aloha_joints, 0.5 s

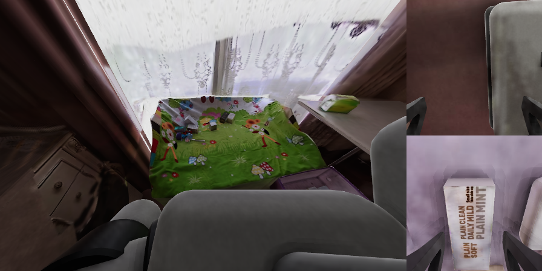R joints -39 93 -96 -94 -24 -7 -14, 149 -465 -80, 1 0 -100, 98 21 1, 53. L joints 59 52 3 -111 31 27 6, 90 291 -298, 21 -1 -98, -6 -100 0, 89. Torso joints 560. Base. Camera 63 59 535, 69 0 -72, 0 -100 0
[1.035, 0.902, 0.052, -1.940, 0.541, 0.466, 0.112, 0.99, -0.687, 1.618, -1.684, -1.632, -0.423, -0.117, -0.238, 0.59, 0.560, 0.000, 0.000, 0.000]

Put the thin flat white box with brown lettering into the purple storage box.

[1.035, 0.902, 0.052, -1.940, 0.541, 0.466, 0.112, 0.99, -0.861, 1.834, -1.706, -1.813, -0.460, -0.216, -0.385, 0.68, 0.560, 0.000, 0.000, 0.000]
